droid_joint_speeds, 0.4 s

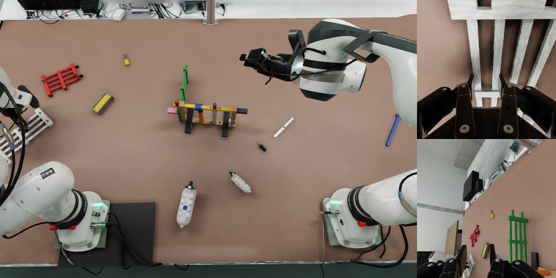R joints 20 -13 24 -137 127 162 -56, 445 -99 364, 50 76 -42, 1 -49 -87, 34. L joints 37 24 0 -131 39 147 46, 362 874 16, -25 24 -94, -69 -72 0, 37. Camera -85 30 1055, 34 0 -94, -1 -100 0

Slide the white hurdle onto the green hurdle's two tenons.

[0.00, 0.00, 0.00, 0.00, 0.00, 0.00, 0.00, 0.61, -0.11, -0.25, -0.20, 0.02, -0.34, -0.36, 0.01, 1.00]
